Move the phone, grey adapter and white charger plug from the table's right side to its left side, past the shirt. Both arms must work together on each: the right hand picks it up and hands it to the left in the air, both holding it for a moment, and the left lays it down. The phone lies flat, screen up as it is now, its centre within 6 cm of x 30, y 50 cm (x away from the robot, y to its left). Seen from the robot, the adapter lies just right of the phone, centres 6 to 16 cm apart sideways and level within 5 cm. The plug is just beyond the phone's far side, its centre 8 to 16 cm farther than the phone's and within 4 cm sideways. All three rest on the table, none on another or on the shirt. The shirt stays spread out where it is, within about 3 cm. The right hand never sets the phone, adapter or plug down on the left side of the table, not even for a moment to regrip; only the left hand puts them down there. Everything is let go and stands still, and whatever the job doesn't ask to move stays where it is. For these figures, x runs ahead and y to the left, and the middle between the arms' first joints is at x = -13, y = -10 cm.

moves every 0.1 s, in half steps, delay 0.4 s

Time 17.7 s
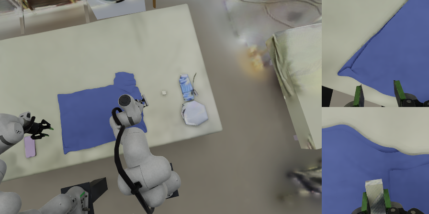C580 R443834303499600501548501412022e478698214 L307823265530594485548498588047e325698179

R419498476498516500490 L626498533500458498500
R415500476498516500490 L624500533498458498500
R419502478500514500490 L618502530498466498500
R423504479500512500490 L614504530500472498500
R437504482500508500490 L594508527500478498500
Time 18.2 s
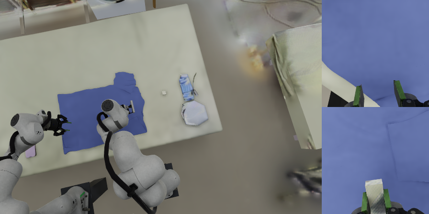C580 R420833296500600501533501406022e472699213 L341820274536593498509499600047e335695175

R449502486500506500490 L579510524500482500500
R465502491 L553508518498490500500
R470502492 L543506513
R484502495 L520504507
R496500500 L504500504
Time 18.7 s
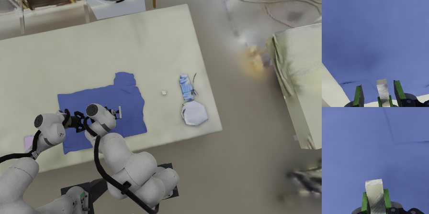C580 R401834290500600501523501403022e465702214 L370821281537592508481499598047e340696177

hold
hold
hold
hold
L506508500
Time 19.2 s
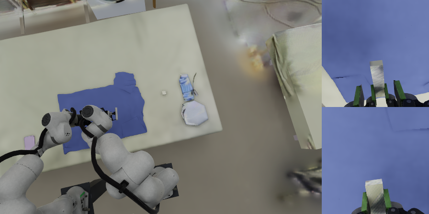C580 R396834288500600501521501402022e463703215 L377822284537592508479500598047e341697181

L510518503
L516536505
L519546509
L519544509
L516538507
L508522505502500500461
L504514502502500500461
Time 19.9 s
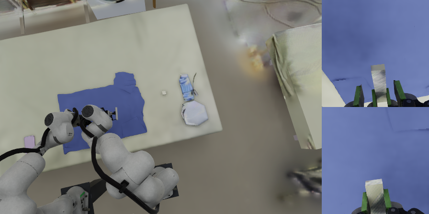C580 R396834288500600501522501402022e463703215 L379827284537593508479500598047e340698183

L502504502500500500464
L502502500500500500474
L502502500500500500485
L500502500500500500486
L500502500500500500486
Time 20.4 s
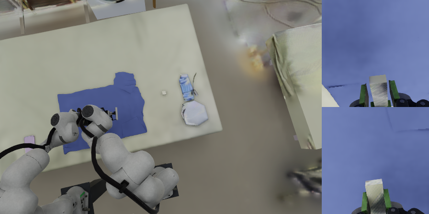C580 R396834288500600501522501402022e463703215 L382833285537593508479500598029e339701189

L500502500500500500486
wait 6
R498500500500500500525
R498498500500500500525
R500498500500500500525
R506500498498500498517
R516492501498500500508 L498496500
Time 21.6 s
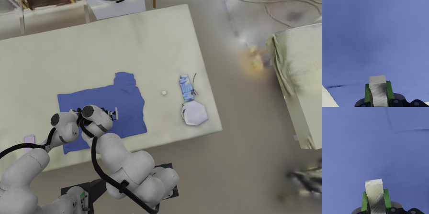C580 R396834288500600501522501402022e463703215 L382833285537593508479500598022e339701190

R524484506 L496496498
R547480515 L478498492
R561484520 L465500489500504500490
R582490536500502498500 L435504481500514500490
R591492541 L421504478500522498490
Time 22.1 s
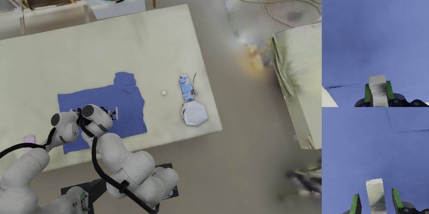C580 R397833289499600500521500402047e464703215 L382834285537593508479500598022e339701190

R605502552500504500500 L398506471498532498490
R612508558 L388508466498542500490
R614514562500502500507 L380510463500552500490
R610514562500504500507 L378512465500556500490
R608514564500504500506 L376516463498556500490
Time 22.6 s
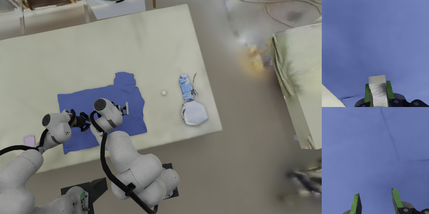C580 R417829298500600500519500402047e471700214 L367835281538592504492499600022e336701188

R612514564500504500500 L376516465498558500490
R612516564 L376514465498558500490
R608518564500502502500 L376516465498558500490
R608520566500504502500 L376518465500558500490
R610522564498504500500 L374520465500558500490
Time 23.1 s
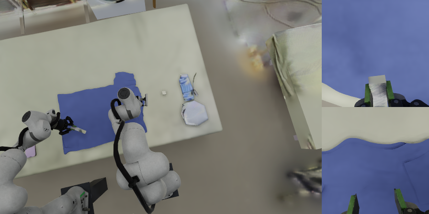C580 R448832314500600501515501401054e477701220 L334838271535592485541499591022e326702188

R606528562498504500500 L374524463500556502490
R602530561 L376526465498554502490
R589530552 L388530468498544500490
R573528543498502500500 L398530471498536500490
R544520529 L421528478500526500490
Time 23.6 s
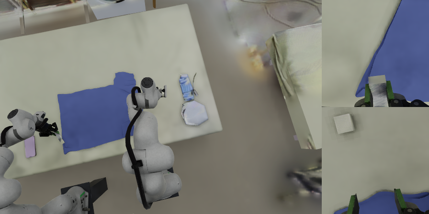C580 R478837331500600500510501401054e481707231 L301843261522593469583499555022e317707191

R533518522 L439524486500516500490
R515508509 L466516494500508500490
R506504502 L480510497
L496502500
hold
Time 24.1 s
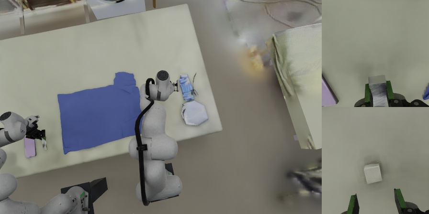C580 R498844342499600500508500400054e486715242 L275850253510592463597499524022e309711194

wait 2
R506512500500498500500 L498508500
R512522499502494500500 L496516500
R520542501502492500500 L496530500
R522554502502492500500 L496538500500498502490
R514552503 L498530502
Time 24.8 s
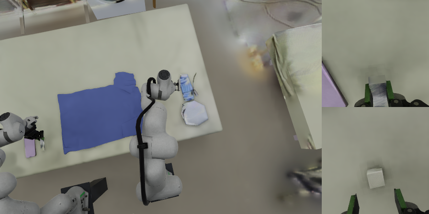C580 R499845343499600500509500400054e486717243 L272852253509592463598499521022e307713195

R506544504502496500500 L500518502
R500528502500498500461 L498504502500500500525
R500520502500500500461 L498504500500500500525
R502510504500500500463 L498498500500500500525
R500504504502500500472 L500492502500500500516
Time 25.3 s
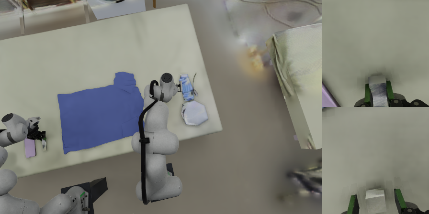C580 R503856343500600500514500401054e488721247 L271859252509592463598500522022e305716197

R500500502502500500481 L500468500500500500506
R500502500500500500487 L502446498
R500496500500500500487 L502440498
R500492500500500500487 L504452498
R500466500 L504480498
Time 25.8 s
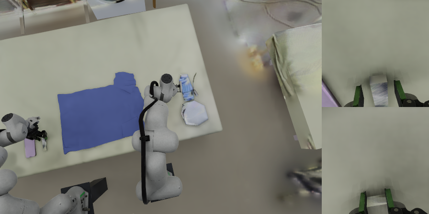C580 R503860343500600501515501401028e488724249 L271858253508592463598500522047e306715196

R500444498 L502492498
R500438496
R500450494
R502480496
R502494498
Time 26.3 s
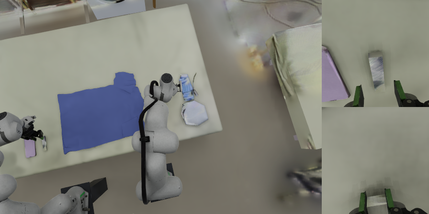C580 R503856343499600501515501401028e488722248 L271847253508592463598500522047e309711193

hold
hold
hold
hold
hold
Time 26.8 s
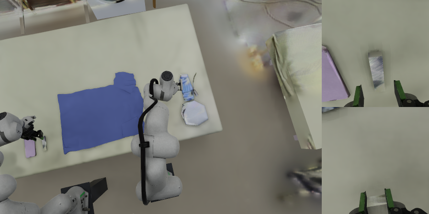C580 R503847343499600501515501401028e488717244 L271846252508592463598500522047e309710192

hold
R492496495 L508494503500496500500
R485492491 L516488505500492500500
R463484479 L533474510498484498500
R450478472 L545466513498476498500
R427474459500498500490 L565456519496468496505
R415472452 L579452522496462496505
R400472445500498500490 L596452527496456494505
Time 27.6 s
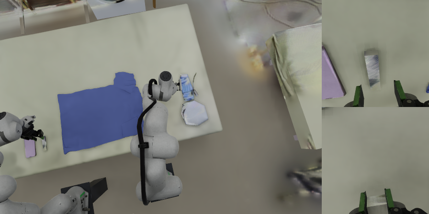C580 R502847342500600501515501401028e487717243 L272845253510592463597500525047e310710192

R392472442 L604454531496452494500
R388478438500498500490 L612460532497452492500
R388480438 L612466532496452494500
R388486440500498500490 L616474532494450494500
R388488440 L616478534496450494500
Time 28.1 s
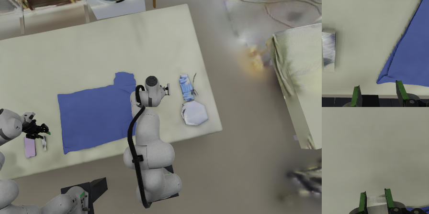C580 R478839331499600500517500401028e481708232 L294833259528590467581496559052e316705189

R388492440502498500490 L616486536496450494500
R388492440 L616488534496450494500
R388494440500498500490 L618492534496450494500
R388496440 L618494534496450496500
R388498442500498498490 L618500534496454496500
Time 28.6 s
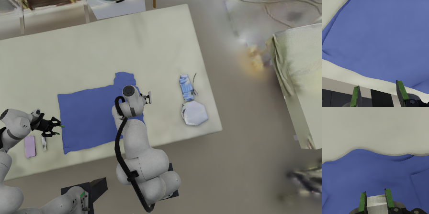C580 R447835315499600500519500402028e475702222 L325824268546587481545495589053e325700184

R388498442 L618504536498456496500
R397502449 L604508533498462496500
R409504455498498500490 L594508529498468496500
R428504465 L574506525498478496500
R442502470 L561510522500486498500
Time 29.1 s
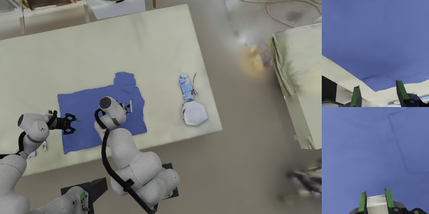C580 R416834299500600501521501402028e469701216 L357822277555583501501498600053e334697180

R463502481 L537510517500492500500
R477502488 L525506512
R492502497 L510502507
L502504504
L500504504
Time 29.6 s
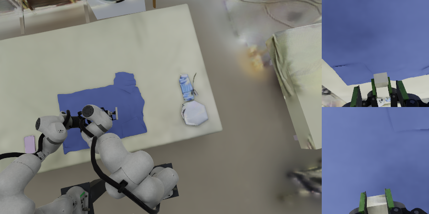C580 R395835288500600501522501402028e462703215 L378824283556582512479499598053e339698182

L500502504
hold
hold
hold
hold
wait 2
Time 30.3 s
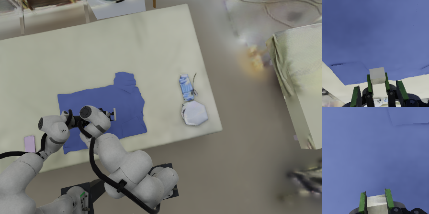C580 R393835287500600500522500402028e461704215 L380824284556582513479499598053e339698183

L506508500
L512516501
L522530506498498498500
L528538508
L526536508
L522528506
L512514503500500500461
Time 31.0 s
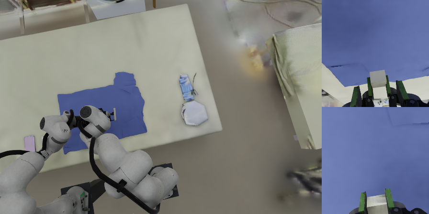C580 R393835287500600500522500402028e461704215 L382827284556582513478500598053e339699185

L506508502500500500461
L502502502500500500463
L502498500500500500474
L500498500500500500484
L500498500500500500486
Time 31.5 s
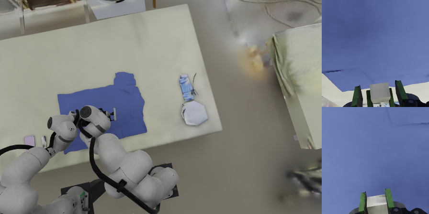C580 R393835287500600500522500402028e461704215 L387834285556582512478501597045e338703192

L500500500500500500486
L502500498500500500486
L500500498
L500500498
L500500498
L500500498
hold
L500500500
R500498500500500500525
R500498500500500500525
R500498500500500500524
R504498498500500500516
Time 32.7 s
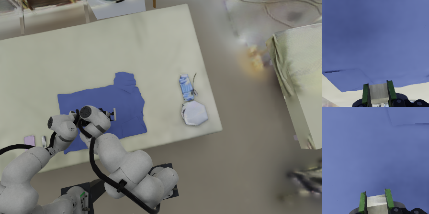C580 R393835287500600500522500402028e461704215 L387835286556582512478501597027e338703192

R514492501500500500508 L498498502
R524482504 L496498500
R539472509 L478500496
R552466508 L463500491
R565462511500500500535 L435502487
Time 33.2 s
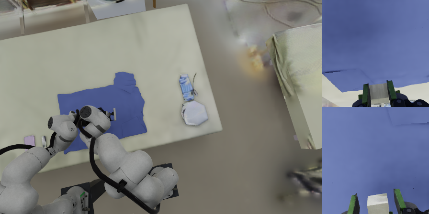C580 R394835287500600500522500402053e462703215 L387835286556582512478501597027e338703192

R573460513500500500535 L421502486
R581460516500498500533 L397506485
R581462516500498500524 L385508484
R571468511500500500515 L375508485
R560472508498500500507 L375508485
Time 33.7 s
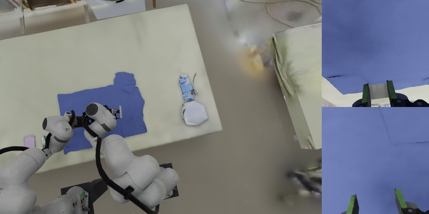C580 R406827290499600501521501402059e469699211 L377835284556582513477500597027e336702190

R542482507 L373508487
R532486506 L372510489
R514494501 L372512489
R504498496 L372512489
L372512489
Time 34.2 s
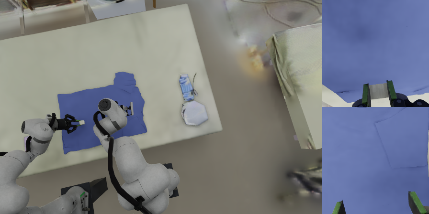C580 R425818295499600501522501402088e479695205 L344837280556582513477500597027e328702188

L372512491
L372512491
L372514489500504500490
L372516489
L372516489
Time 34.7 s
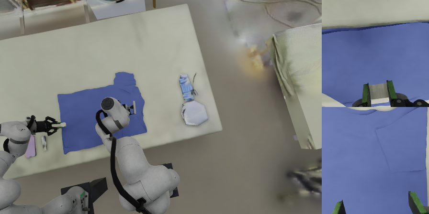C580 R427816295499600500522500402088e480694204 L310839277556582513477500597027e316706190

L372518491
L372520489
L374524489
L376526489
L392526492
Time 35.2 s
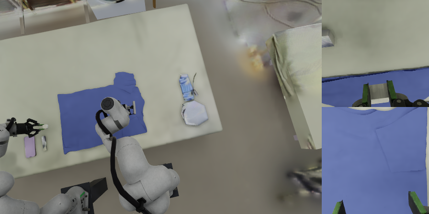C580 R427816295499600500522500402088e480694204 L275843274556582513478499598027e303716194

L408524493
L436520497
L454516497
L480510499
L494504498
